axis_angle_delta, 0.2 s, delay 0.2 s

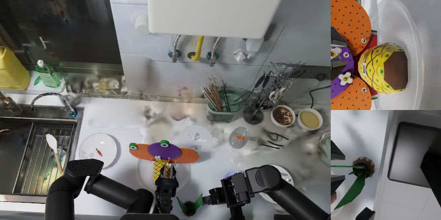R 231 -206 124, -8 42 -90, -19 88 43, 24. L 357 -50 93, 86 -5 -50, 6 100 0, 23. Camera 52 -26 1252, 45 0 -89, 5 -100 2

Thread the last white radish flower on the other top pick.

right position: 0.0 0.0 0.0; rotation: -0.41 -0.73 -0.54 0.1; gripper: 2.4
left position: 0.5 0.1 -1.1; rotation: -0.12 0.77 0.63 0.7; gripper: 0.0
